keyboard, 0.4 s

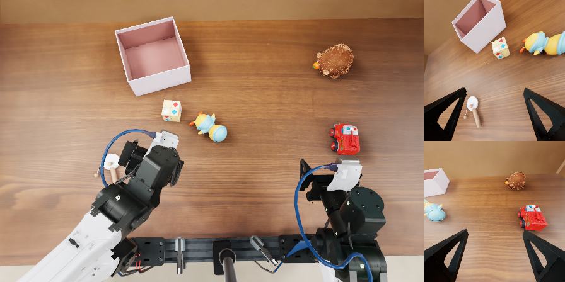R 276 652 149, -4 46 89, 100 5 2, 92. L -146 655 184, -10 69 72, 89 39 -25, 92. Camera 780, 0 95 30, 100 0 0

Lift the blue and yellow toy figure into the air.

L> d55 f16 w16 k15 e22 j21
